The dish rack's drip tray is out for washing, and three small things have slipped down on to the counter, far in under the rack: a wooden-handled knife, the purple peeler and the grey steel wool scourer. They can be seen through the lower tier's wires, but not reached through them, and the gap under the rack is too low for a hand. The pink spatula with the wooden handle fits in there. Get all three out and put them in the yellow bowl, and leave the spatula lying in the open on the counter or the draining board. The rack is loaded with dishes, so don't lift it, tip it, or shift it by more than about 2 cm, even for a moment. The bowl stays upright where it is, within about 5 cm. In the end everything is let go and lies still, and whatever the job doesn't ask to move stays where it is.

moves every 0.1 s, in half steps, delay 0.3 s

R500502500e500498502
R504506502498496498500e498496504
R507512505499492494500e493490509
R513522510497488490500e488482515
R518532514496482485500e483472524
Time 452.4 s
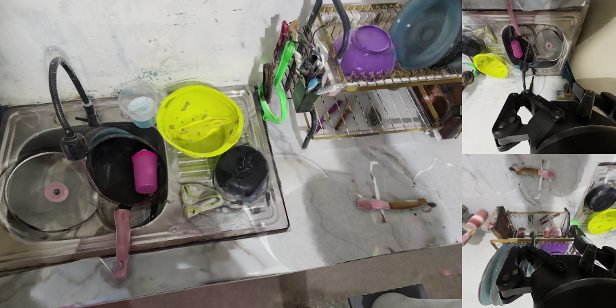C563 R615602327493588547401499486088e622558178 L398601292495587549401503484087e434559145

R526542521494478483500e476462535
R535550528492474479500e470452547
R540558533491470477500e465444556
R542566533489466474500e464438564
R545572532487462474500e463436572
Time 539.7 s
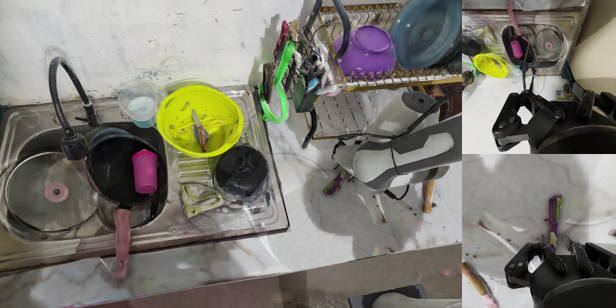C563 R598698336498600499428499569048e612539274 L398601292495587549401503484087e434559145

R500498496500500500464
R501498494500500500473
R501498494500500500482
R501498494500500500483
R500498496500500500483
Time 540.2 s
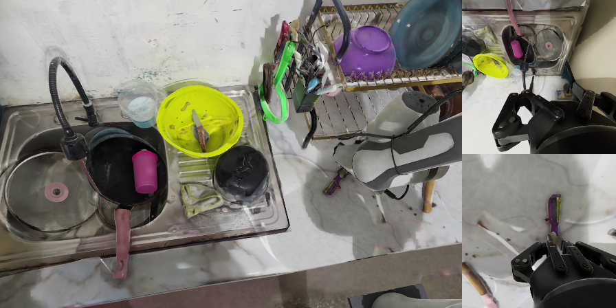C563 R598698337497600500428498569018e612539274 L398601292495587549401503484087e434559145

R500498496
R500498496
R500498496
R500498496
hold
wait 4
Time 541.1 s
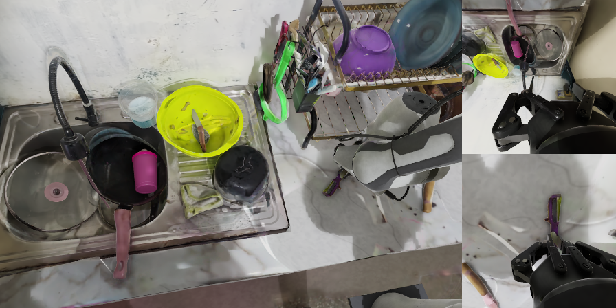C563 R598698336498600499428499569018e612539274 L398601292495587549401503484087e434559145

hold
R500466500
R500432500
R502402482500500496490
R504380464
R486380448498500496490
R463388439
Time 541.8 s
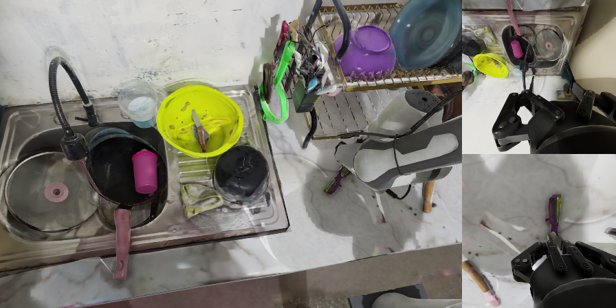C563 R598694337498600500428498570018e612537270 L398601292495587549401503484087e434559145

R415408439
R376424441498500502490
R347440449496498503490
R336452458496498503490
R331458484494494503490
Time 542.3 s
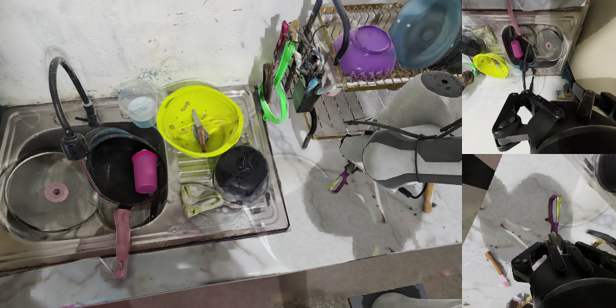C563 R591675330500600501428499569018e610531247 L398601292495587549401503484087e434559145

R324460505491490505490
R319468532491486505490
R315482550489482505490
R314496568488480503490
R317508581486478500490
